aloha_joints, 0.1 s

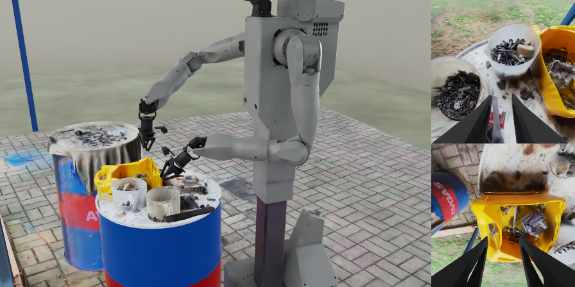R joints -64 -47 91 86 47 44 55, 602 -218 172, 8 1 -100, -7 100 0, 49. L joints 0 10 -30 -95 30 31 -38, 571 50 123, 79 2 -61, 3 -100 -1, 32. Torso joints -30. Base. Camera 881 1727 900, -30 -89 -34, -95 31 0
[-0.006, 0.169, -0.528, -1.653, 0.526, 0.542, -0.669, 0.36, -1.121, -0.821, 1.590, 1.507, 0.817, 0.774, 0.952, 0.55, -0.030, 0.000, 0.000, 0.000]

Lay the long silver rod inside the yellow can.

[-0.035, 0.195, -0.536, -1.747, 0.525, 0.552, -0.666, 0.55, -1.121, -0.821, 1.590, 1.507, 0.817, 0.774, 0.952, 0.56, -0.030, 0.000, 0.000, 0.000]
